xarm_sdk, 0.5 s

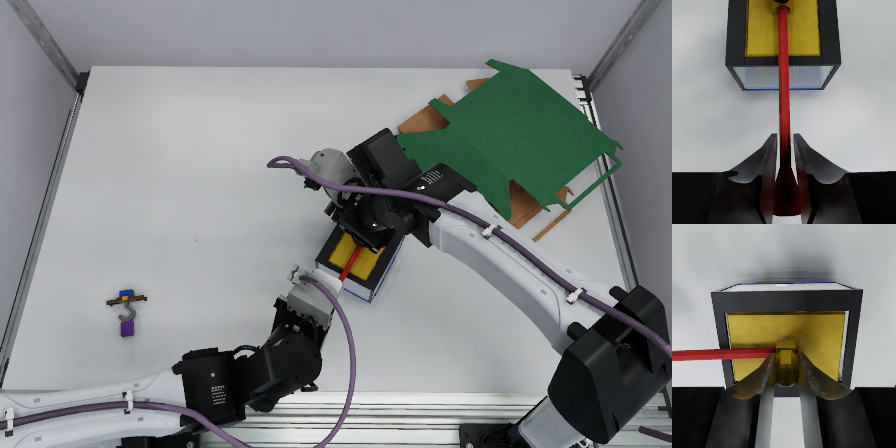R 312 -47 143, 24 42 -88, 87 -50 0, 19. L 185 17 124, 77 -43 -47, -49 -87 0, 9. Camera 1 -7 860, 42 0 -91, 1 -100 0
right.set_servo_cartesian([311.6, -46.6, 143.4, -179.9, -28.9, 60.2])
right.set_gripper_position(180)
left.set_servo_cartesian([185.4, 17.1, 123.8, 179.5, -61.8, -28.6])
left.set_gripper_position(83)

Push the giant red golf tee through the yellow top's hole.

right.set_servo_cartesian([308.5, -44.3, 143.3, -179.6, -29.0, 60.5])
right.set_gripper_position(0)
left.set_servo_cartesian([209.3, 2.5, 122.4, 179.5, -61.8, -28.8])
left.set_gripper_position(0)
